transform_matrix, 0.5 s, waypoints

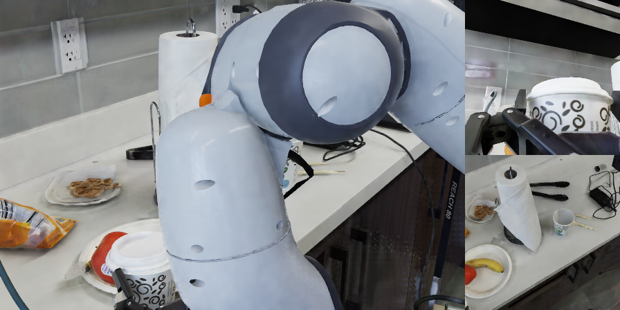R 440 100 119, 62 -38 69, -52 -85 0, 88. Camera 113 639 499, 35 -87 -36, -93 -37 0
matrix: -0.588 -0.524 0.617 0.440 0.358 -0.852 -0.383 0.100 0.726 -0.004 0.688 0.119; gripper: 0.088

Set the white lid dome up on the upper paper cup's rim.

matrix: -0.580 -0.524 0.624 0.438 0.363 -0.852 -0.378 0.099 0.729 0.007 0.684 0.112; gripper: 0.089
